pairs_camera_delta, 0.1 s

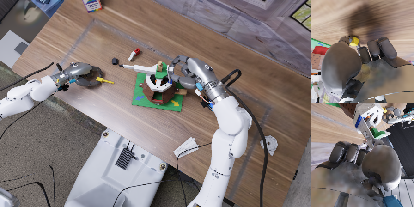R 57 -120 716, -74 -3 67, -24 94 -23, 12, tips -32 -156 234, -32 -174 235, -13 -152 139, 9 -147 136, 26 -157 126. L -279 -119 992, 52 30 80, 20 -95 23, 15, tips -33 146 235, -33 170 235, -12 143 142, 9 141 144, 23 151 131. Camera 956, 0 -23 -97

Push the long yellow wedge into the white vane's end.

R: position x=-3 y=+5 z=-1 rotation rx=+0.0 ry=+1.0 rz=+4.3 grip=-12 | L: position x=+5 y=-5 z=-30 rotation rx=+2.1 ry=+0.4 rz=-0.1 grip=-15 middle middle_x=+0 middle_y=+0 middle_z=+0
